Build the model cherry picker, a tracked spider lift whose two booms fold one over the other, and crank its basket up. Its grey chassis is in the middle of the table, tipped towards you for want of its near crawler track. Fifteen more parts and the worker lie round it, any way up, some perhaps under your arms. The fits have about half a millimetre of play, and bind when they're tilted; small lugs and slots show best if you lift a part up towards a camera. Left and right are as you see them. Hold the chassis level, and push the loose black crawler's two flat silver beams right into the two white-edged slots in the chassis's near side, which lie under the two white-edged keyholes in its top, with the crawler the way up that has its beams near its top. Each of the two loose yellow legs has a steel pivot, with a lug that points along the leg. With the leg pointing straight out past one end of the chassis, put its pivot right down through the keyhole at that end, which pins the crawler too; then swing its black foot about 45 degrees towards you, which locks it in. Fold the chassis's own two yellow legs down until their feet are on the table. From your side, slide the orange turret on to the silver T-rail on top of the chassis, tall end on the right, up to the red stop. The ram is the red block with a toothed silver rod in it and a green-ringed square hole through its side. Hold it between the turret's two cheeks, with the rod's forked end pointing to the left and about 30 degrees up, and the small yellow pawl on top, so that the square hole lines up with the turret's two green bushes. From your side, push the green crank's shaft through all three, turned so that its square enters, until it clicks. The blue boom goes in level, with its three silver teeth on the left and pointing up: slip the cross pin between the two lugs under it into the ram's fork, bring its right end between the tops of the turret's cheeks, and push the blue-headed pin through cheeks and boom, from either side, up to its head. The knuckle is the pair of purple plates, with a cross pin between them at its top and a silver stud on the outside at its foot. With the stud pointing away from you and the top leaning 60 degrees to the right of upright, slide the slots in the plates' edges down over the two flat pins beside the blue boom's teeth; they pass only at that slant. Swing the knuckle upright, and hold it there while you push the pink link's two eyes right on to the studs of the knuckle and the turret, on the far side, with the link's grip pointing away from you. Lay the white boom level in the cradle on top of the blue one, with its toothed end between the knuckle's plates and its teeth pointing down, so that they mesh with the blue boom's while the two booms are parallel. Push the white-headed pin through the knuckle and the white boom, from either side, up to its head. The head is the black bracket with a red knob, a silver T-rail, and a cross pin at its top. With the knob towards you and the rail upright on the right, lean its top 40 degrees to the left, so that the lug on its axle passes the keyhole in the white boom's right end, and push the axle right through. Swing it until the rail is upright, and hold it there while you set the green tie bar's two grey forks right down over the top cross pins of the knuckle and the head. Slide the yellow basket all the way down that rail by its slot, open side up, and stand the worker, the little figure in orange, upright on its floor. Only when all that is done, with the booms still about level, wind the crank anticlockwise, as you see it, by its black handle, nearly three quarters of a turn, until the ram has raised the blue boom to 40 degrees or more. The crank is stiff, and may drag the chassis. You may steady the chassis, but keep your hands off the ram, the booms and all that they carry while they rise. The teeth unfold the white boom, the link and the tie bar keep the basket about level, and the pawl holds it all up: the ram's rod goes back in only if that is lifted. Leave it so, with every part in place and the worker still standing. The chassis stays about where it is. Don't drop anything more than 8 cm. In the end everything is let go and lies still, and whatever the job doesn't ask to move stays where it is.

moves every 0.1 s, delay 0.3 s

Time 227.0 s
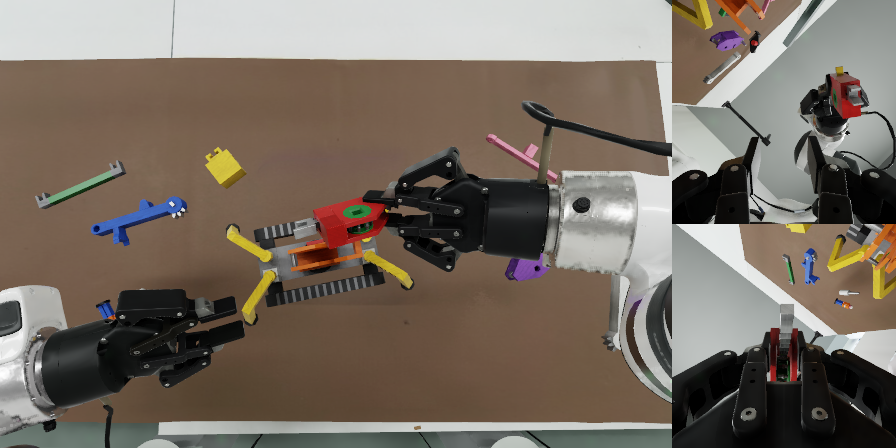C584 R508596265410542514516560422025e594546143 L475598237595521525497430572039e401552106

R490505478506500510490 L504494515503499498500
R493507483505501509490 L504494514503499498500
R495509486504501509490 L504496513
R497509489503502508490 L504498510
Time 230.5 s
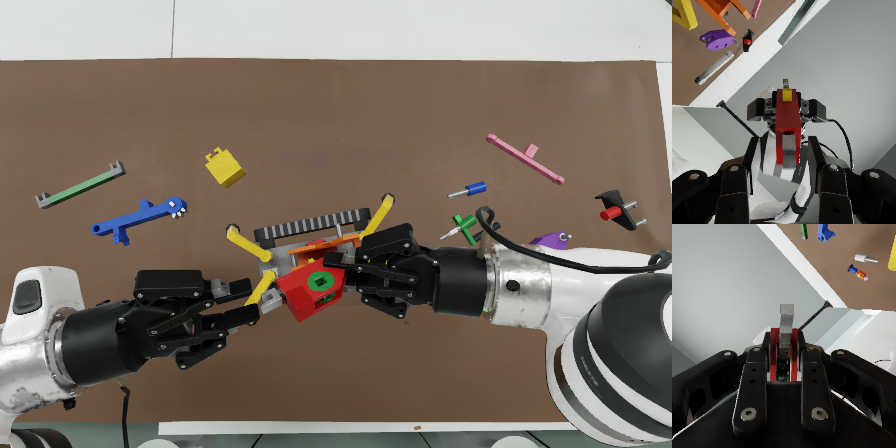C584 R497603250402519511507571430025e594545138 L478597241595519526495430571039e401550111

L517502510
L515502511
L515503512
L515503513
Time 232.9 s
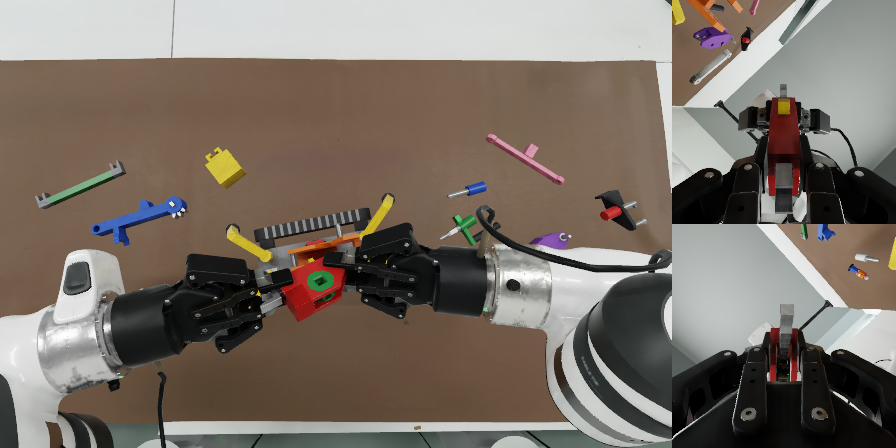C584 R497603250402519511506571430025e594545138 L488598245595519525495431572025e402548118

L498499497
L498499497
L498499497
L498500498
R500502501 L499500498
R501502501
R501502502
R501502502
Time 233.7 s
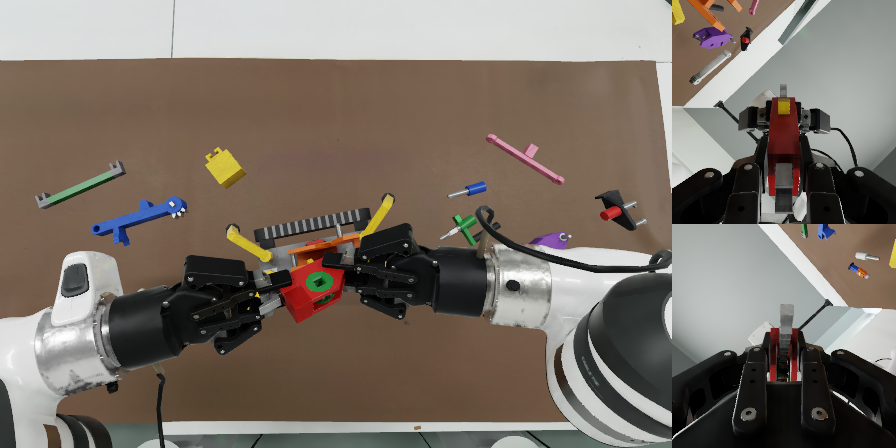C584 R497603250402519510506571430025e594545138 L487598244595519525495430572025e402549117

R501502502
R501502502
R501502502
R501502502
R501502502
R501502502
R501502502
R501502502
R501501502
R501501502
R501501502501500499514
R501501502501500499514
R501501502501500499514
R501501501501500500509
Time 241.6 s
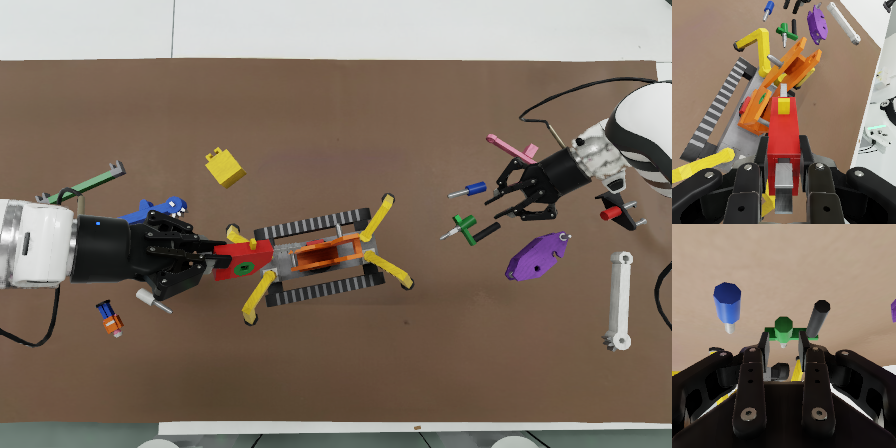C584 R581676278440571464551500414031e609574197 L462623254575566496538451422025e401547142

L523518507511512501490
L522514507508508500490
L521511506506505500490
L520510506505504500490
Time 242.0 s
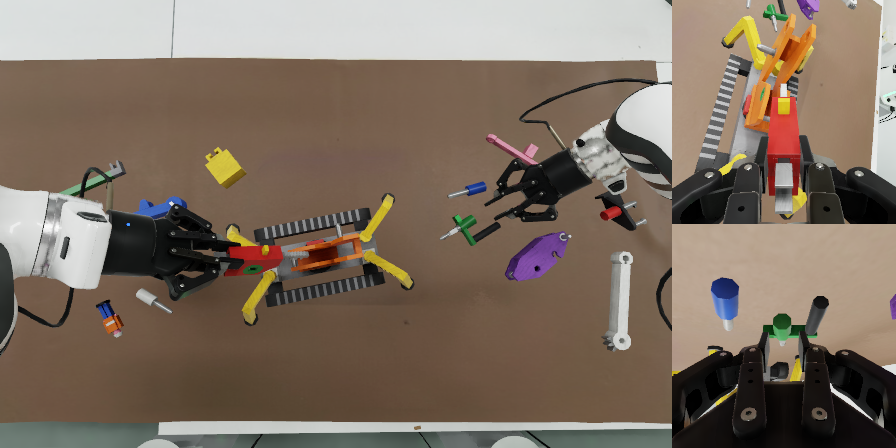C584 R581676277440571464551500414031e608573196 L466628253572569491526461411025e402547146

L519509506505503499490
L519509506505503499490
L519509506504503499490
L517508506504503499490
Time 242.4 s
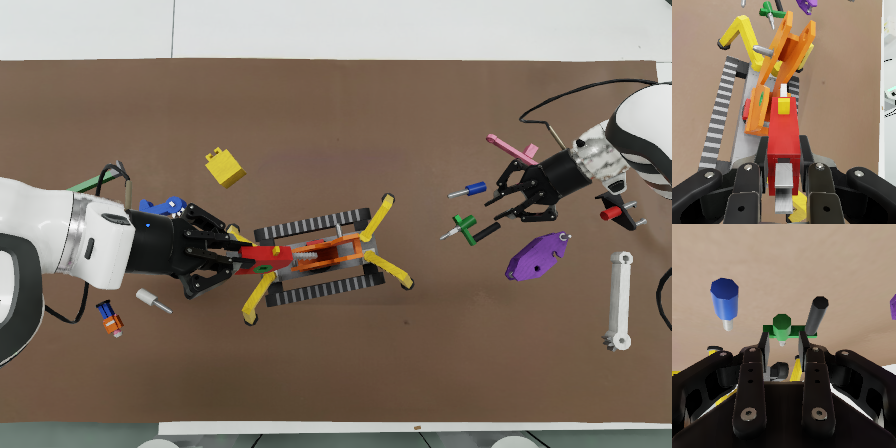C584 R581676277440571464551500414031e608573196 L469630253571570490524463410025e402548148

L515507506504503499490
L513505506504502498490
L512504506504502498490
L512504506504502498490
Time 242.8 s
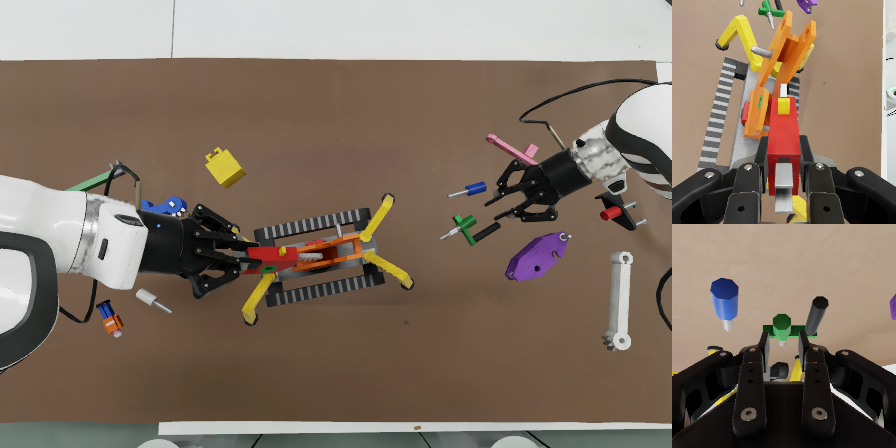C584 R581676277440571464551500414031e608573196 L471632253571570490524463410025e402548148

L512504506504502498490
L511503505503502498490
L509501504
L506499503
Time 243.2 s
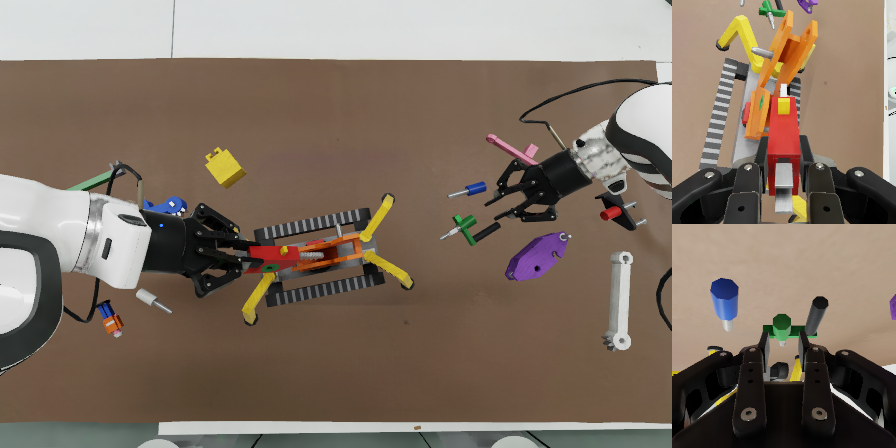C584 R581676277440571464551500414031e608573196 L471632254570570491523465409025e402548149

L503498502
hold
hold
hold
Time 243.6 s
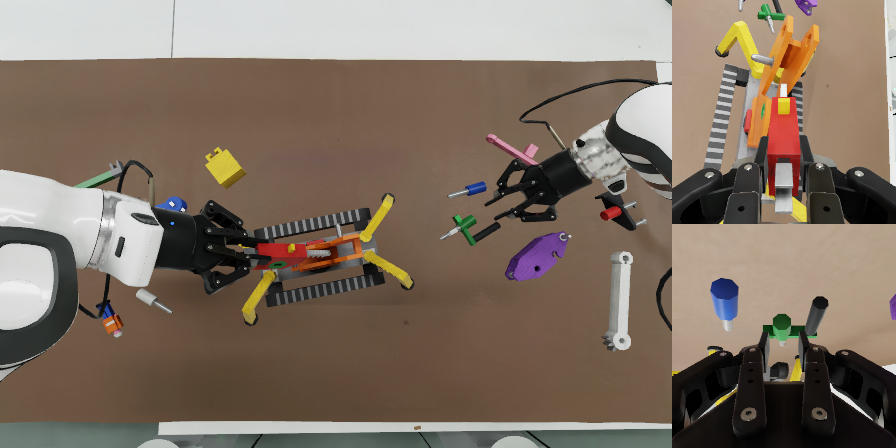C584 R581676277440571464551500414031e608574196 L474633255571569491521466408025e403548151

hold
hold
hold
hold
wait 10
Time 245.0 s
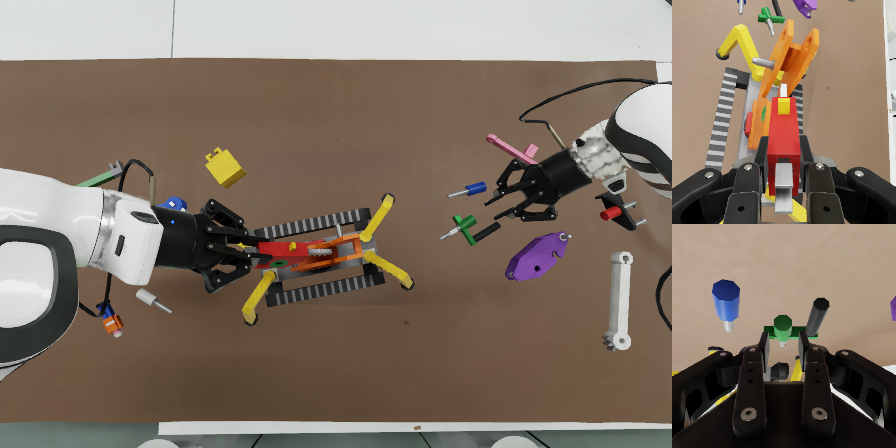C584 R581676277440571464551500414031e608574197 L474633255572569491521466408025e403548151

R497503497
R494506496
R491510494
R490512493 L499501499
R489513492 L499501499
R489512491 L499501499
R492508492 L499501499
R492507492
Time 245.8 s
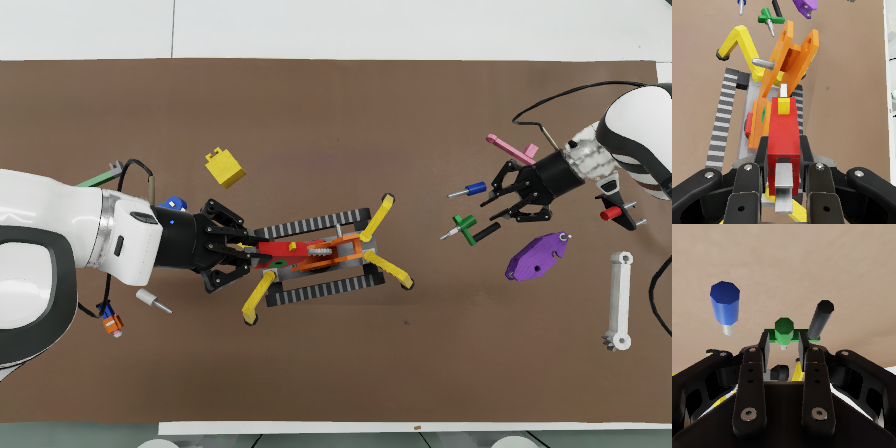C584 R579679277441571463552499415031e607575197 L474632255572569491521466408025e403548151

R492506492
R491506492
R490506492
R489506492
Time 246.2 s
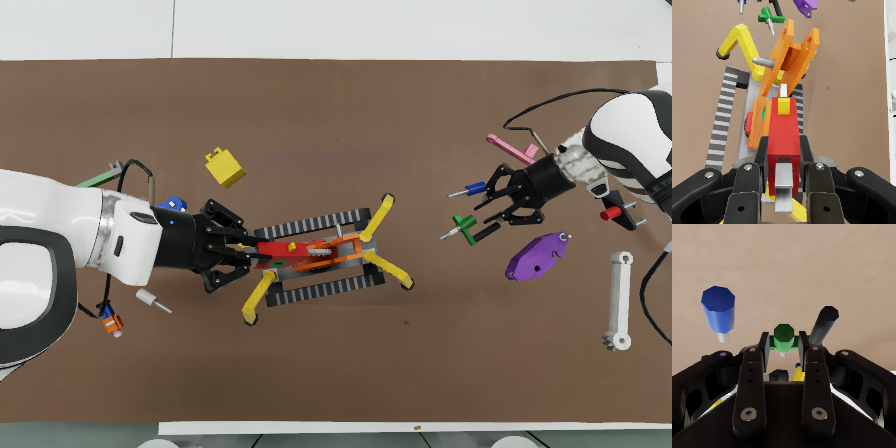C584 R577681276441572463553499415031e607575198 L474633255572569491521466409025e402548151

R489506492
R490504493501502502500
R492501494501502503500
R493499496501502503500
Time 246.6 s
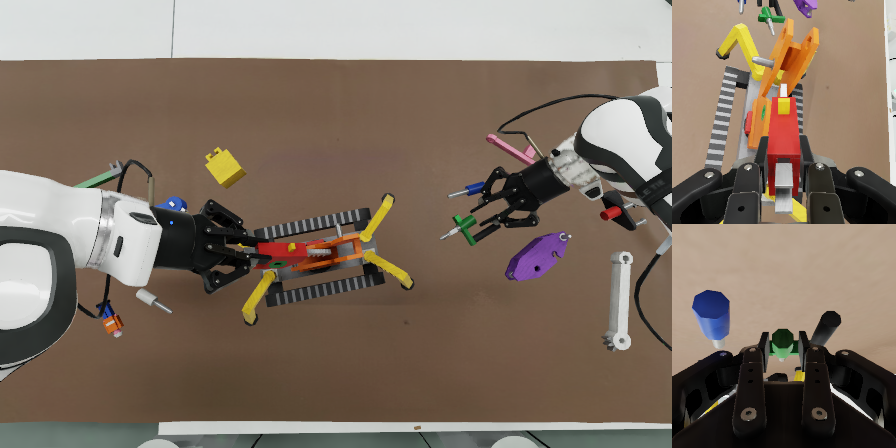C584 R576684274442572462553498415031e606575198 L474633255572569491521466408025e403548150

R494498497501502503500
R494498497501502503500
R494498497501503503500
R494498497501503502500
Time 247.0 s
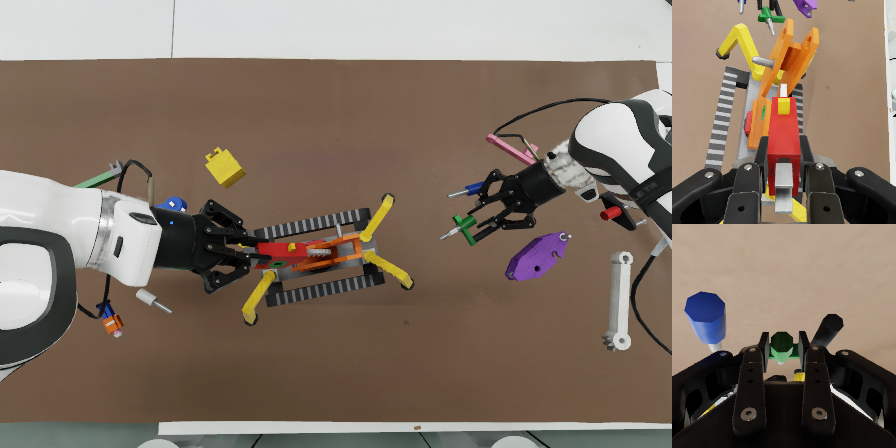C584 R575684274442572462553498415031e606575198 L474633255572569491521466408025e403548150

R496497497500502502500
R498495497
R500494498
R501495498
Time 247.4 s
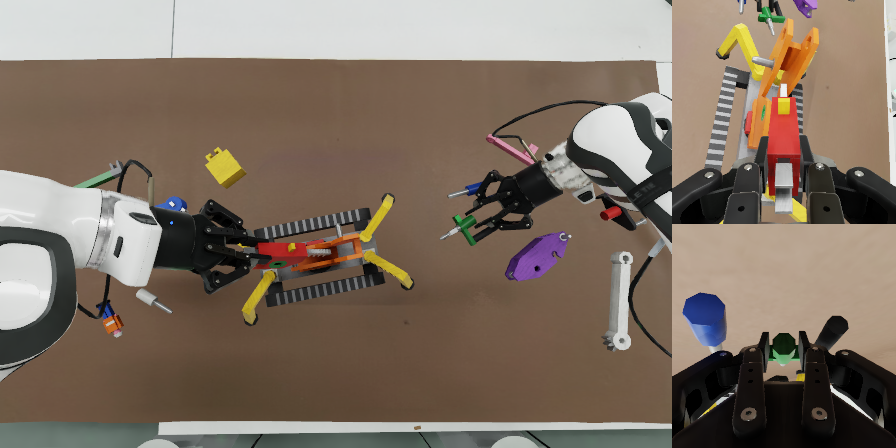C584 R574685274441571463552499415031e606575197 L474633255572569491521466408025e403548150

R501496499
R500498499
hold
hold
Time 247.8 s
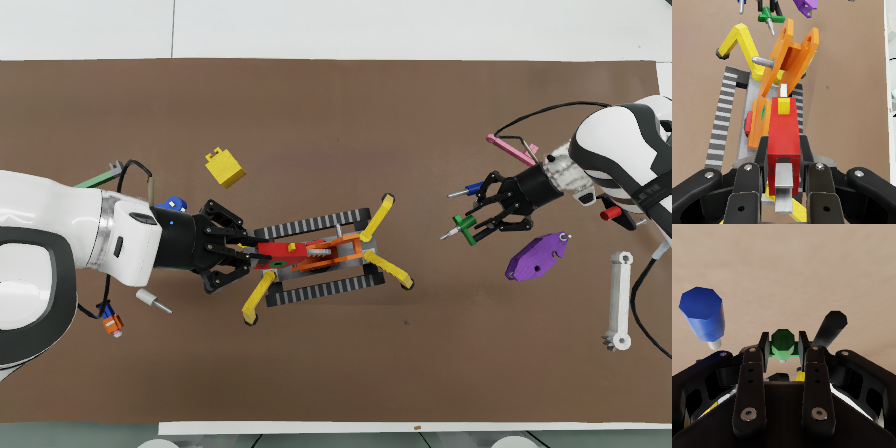C584 R574684273440571464552500414031e606574197 L474633255572569491521466408025e403548150

hold
R500501501500500500469
R500501501500500500469
R500501501500500500470
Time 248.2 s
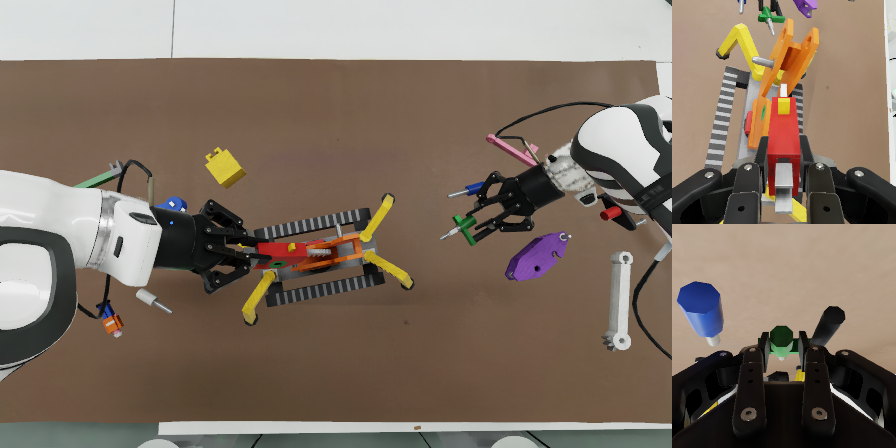C584 R574684273440571464552500414031e606573196 L474633255572569491521466408025e403548150

R500501501500500500478
R500501501500500500478
R500501501500500500478
hold
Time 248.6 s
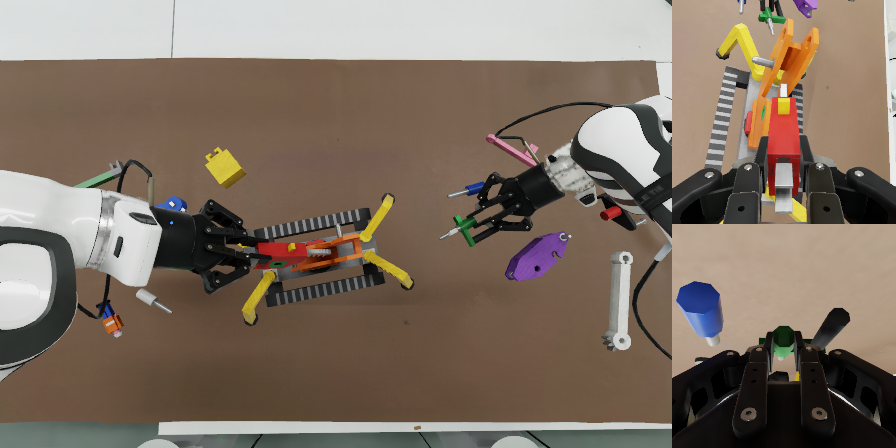C584 R574684273440571464552500414022e606573196 L474633255572569491521466408025e403548150

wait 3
R500498501
R500495501
R500488501
R500480501
R500468501
R500458500
R501464499
R502475499
R502486498
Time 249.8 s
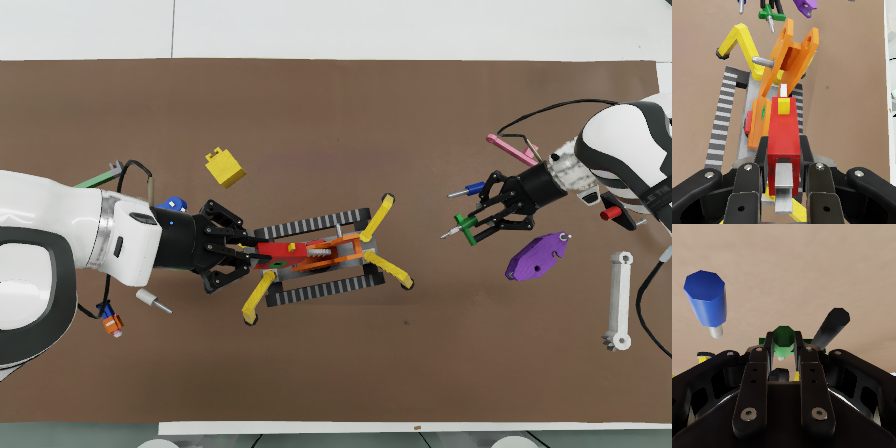C584 R574679273439571464552502415022e606572195 L474633255572569491521466409025e402548150

R502494497497501499490
R502496497497501499490
R502496497497501499490
R503496498
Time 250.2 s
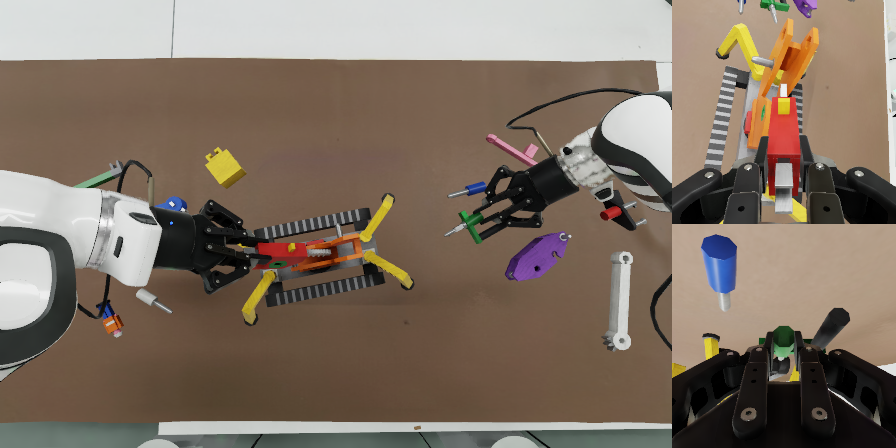C584 R573674274439571465552503415022e606570193 L474633255572569491521466409025e403548150

R503496499
R502497500
R501497501
R501498501
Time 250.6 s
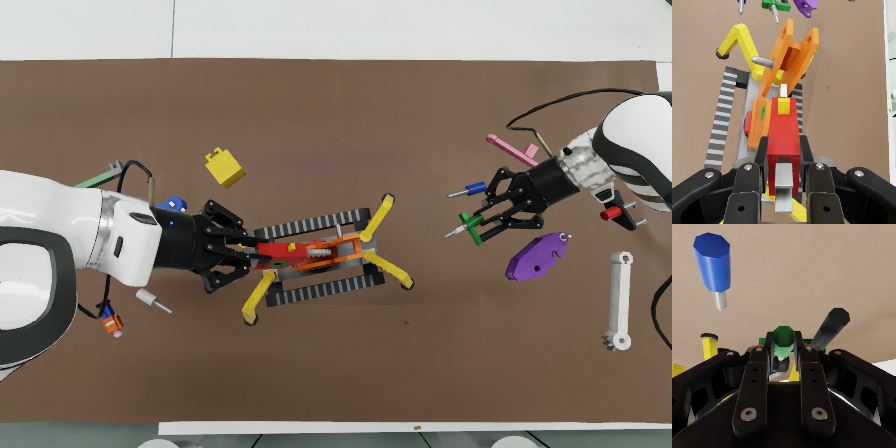C584 R574673273439570464551500414022e606570193 L474633255572569491521466409025e403548150

hold
hold
hold
hold
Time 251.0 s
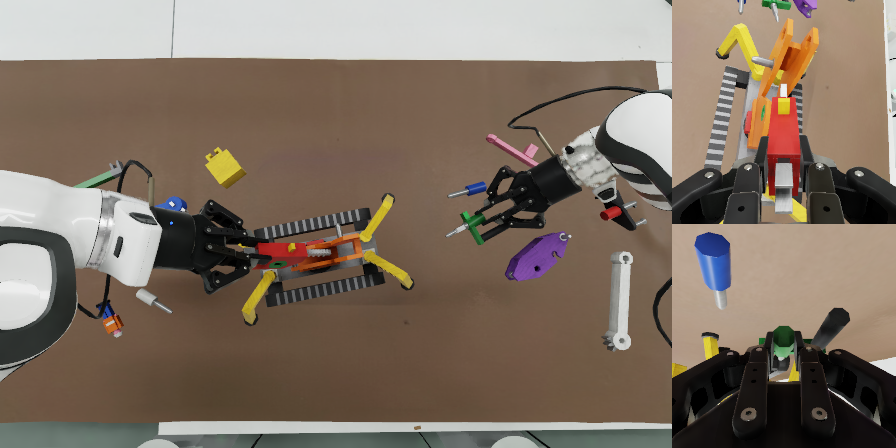C584 R574672273439570464551500414022e606570193 L474633255572569491521466409025e403548150

hold
hold
hold
hold
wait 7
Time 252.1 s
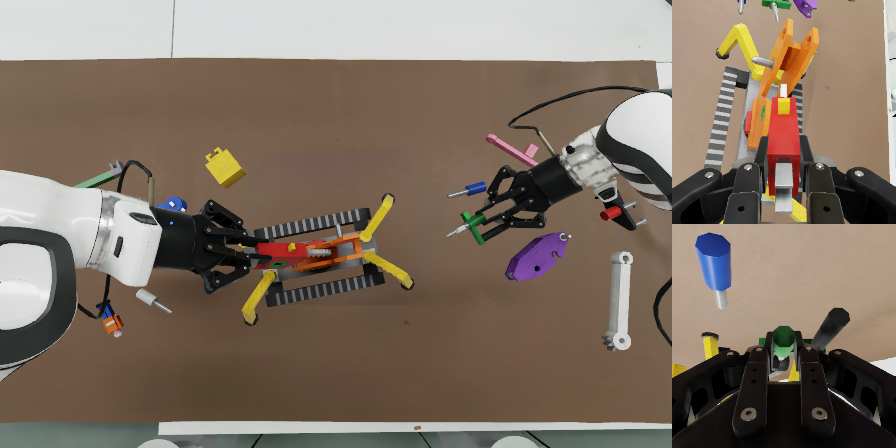C584 R574673273439571464551500414022e606569193 L474633255572569491521466409025e403548150

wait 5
L505501501
L510501501
L514502502
L516502504
L514502507
L513503509500498500490
L514503509
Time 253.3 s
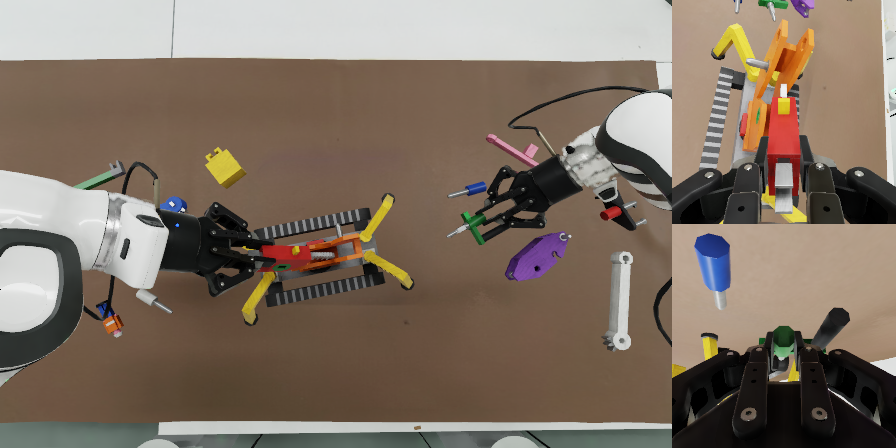C584 R574673273439571464551500414022e606569193 L476633253571569489521465409025e403548150

L516503509
L515504509
L514505508
L512506507
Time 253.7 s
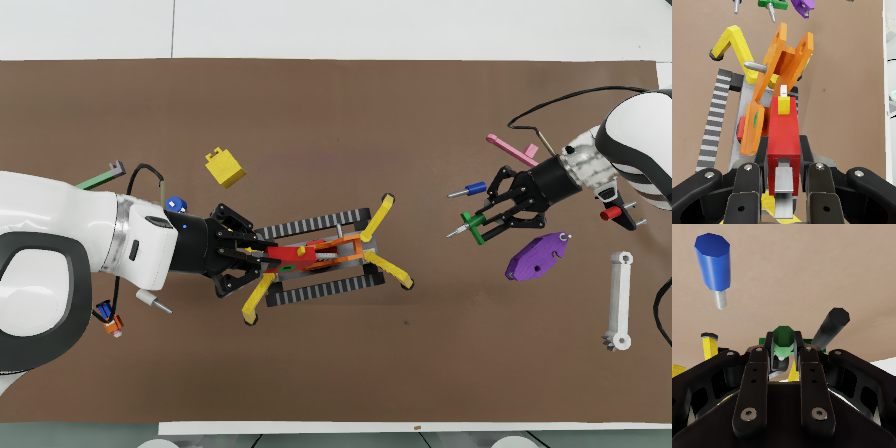C584 R574673273439571464552500414022e606569193 L478633253571570490522465409025e403548150

L511506507
L511505507
L510505507
L509504507
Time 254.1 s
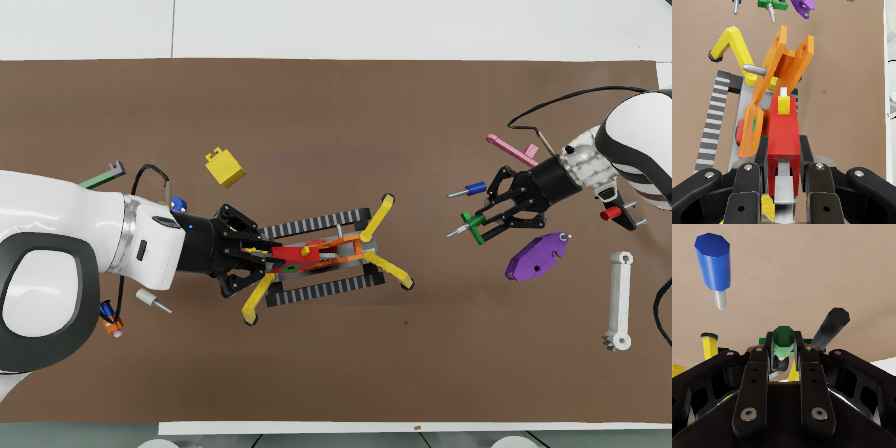C584 R574673273439571464552500414022e606569193 L479633253571570490522465409025e403548151

L509504507
L509504507
L508504507
L506502506
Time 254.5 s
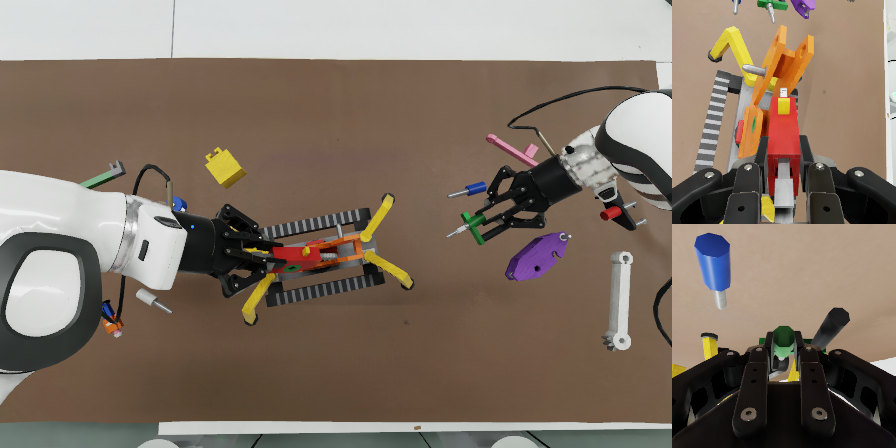C584 R574673273439571464552500414022e606569193 L479633254571570490522465409025e404548151

L502501505
L499499503
L497498502
L497498500
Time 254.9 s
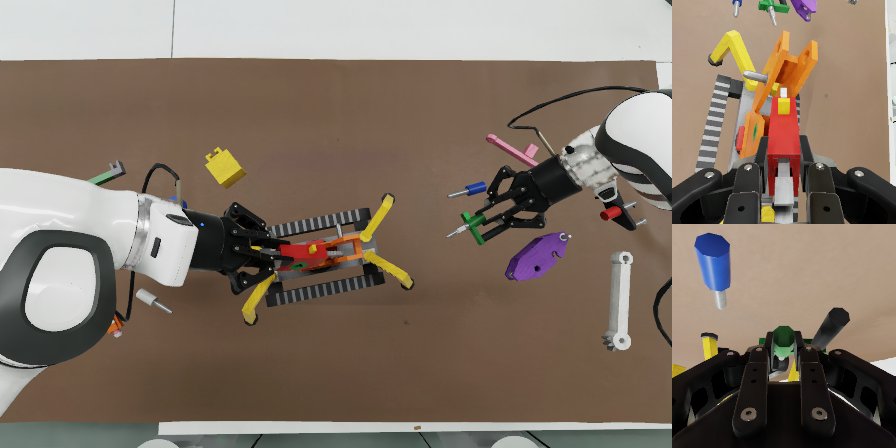C584 R574673273439571464552500414022e606569193 L482635255571569490522465409025e404549153

L498499499
L498499498
L499499498
L499499498
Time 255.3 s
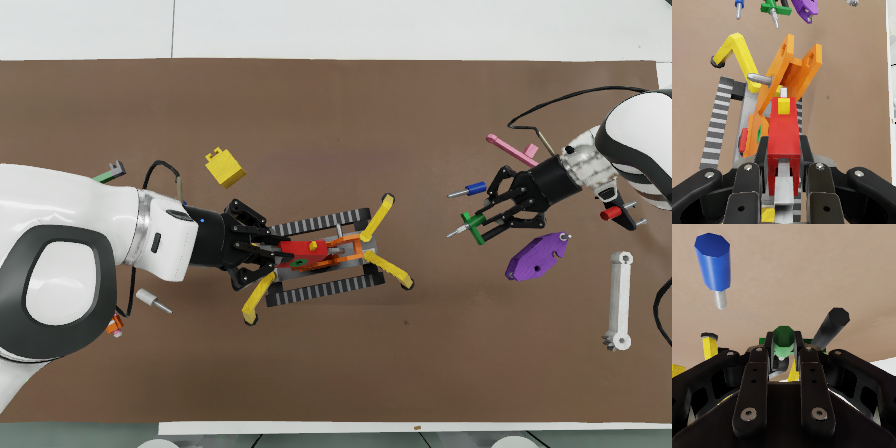C584 R574673273440571464552500414022e606569193 L482635256572569491522465409025e404549154

L499499498
L499499498
L499499498
L499499498
L499499498
L499499498
L499499498
L499500498
L499501498
L499501498
L499502498
L499502498
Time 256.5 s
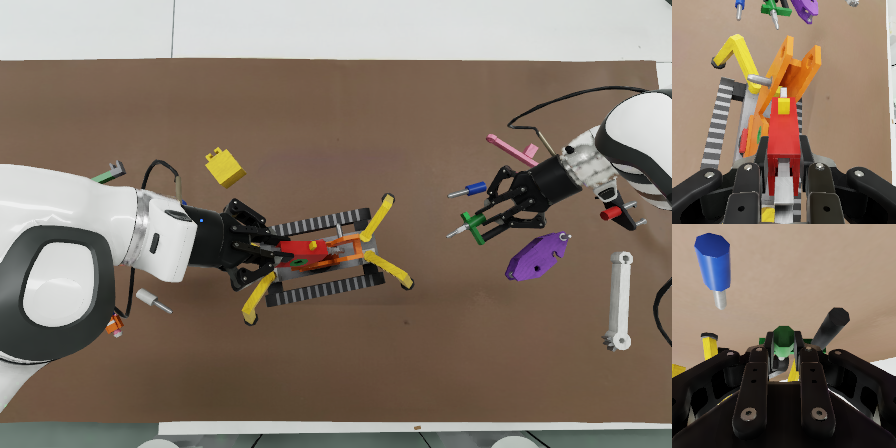C584 R574673273440571464552500414022e606569193 L482634256572569491522465409025e404549153

L498504498
L498505498
L498506499
L498507500
L499506501
L499504502
L500503503
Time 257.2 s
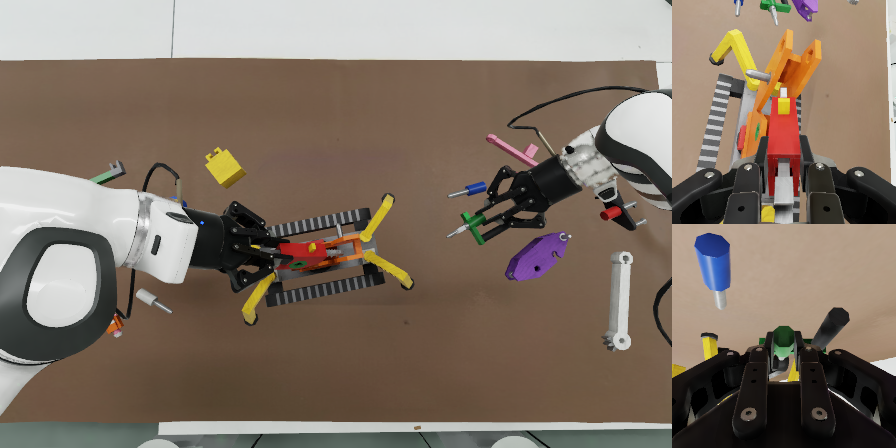C584 R574673273440571464552500414022e606569193 L481636255571569490522464409025e404549153

L500502504
L500502504
L500502504
L500502504
L500502503
L501501503
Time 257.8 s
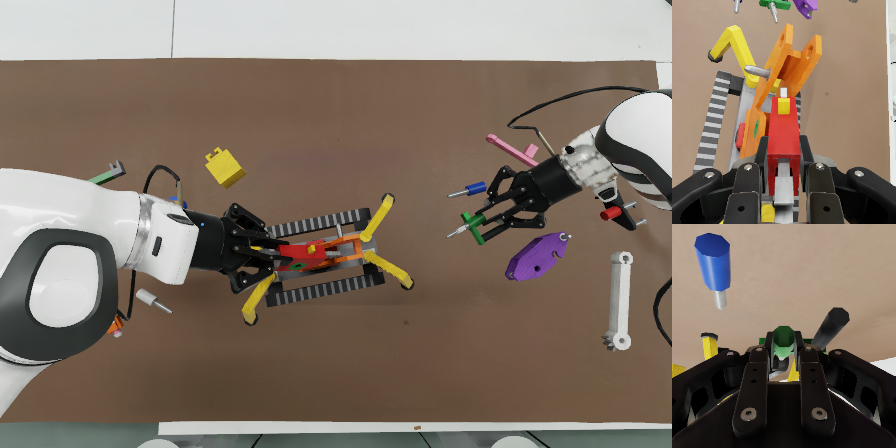C584 R574673273440571464552500414022e606569193 L481636254571569490522464409025e404549153

L501501502
L501501502
hold
hold
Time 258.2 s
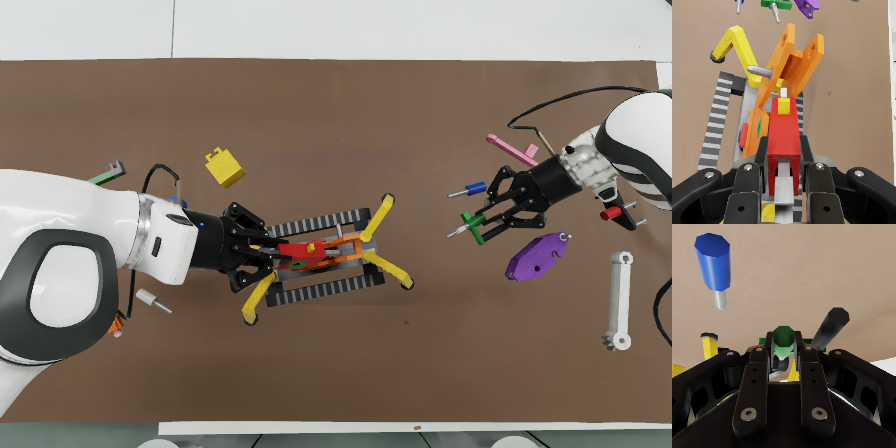C584 R574673273440571464552500414022e606569193 L481637255571570491522465409025e404549154

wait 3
L500500503
L500500504
L500499506
L500499507
L499498508
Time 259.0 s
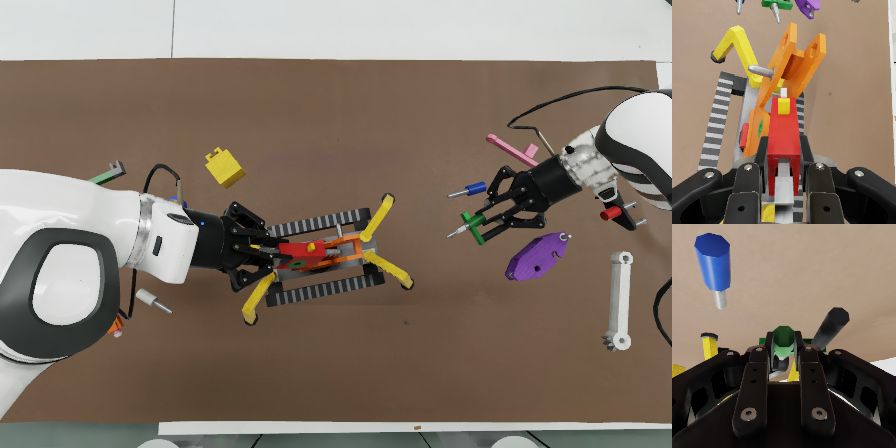C584 R574673273440571464552500414022e606569193 L481637255571569491522465409025e404549154

L499498508502501500490
L499498506505501501490
L500498504508501502490
L500499502510501502490
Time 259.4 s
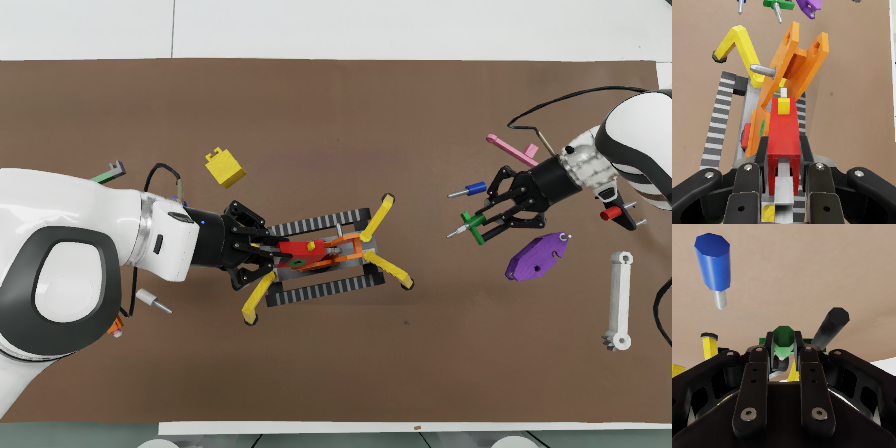C584 R574673273440571464552500414022e606569193 L481638256572569491522465409025e404549154

L499499501512500503490
L498500498513499504490
L497501496514499504490
L497502495515499504490
